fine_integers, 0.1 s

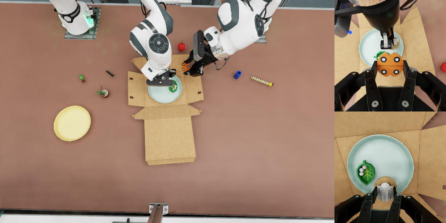R 359 -7 57, -17 0 -99, -2 -100 1, 41. L 365 108 162, -2 -62 -79, -100 1 1, 55. Camera 838 29 927, -32 -1 -95, -2 100 0
35932,-711,5742,31259,-250,-2664,4121,36535,10785,16173,18226,-18435,6213,5521

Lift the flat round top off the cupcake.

35932,-710,5017,31291,-296,-2745,2720,36535,10785,16173,18226,-18435,6213,4137
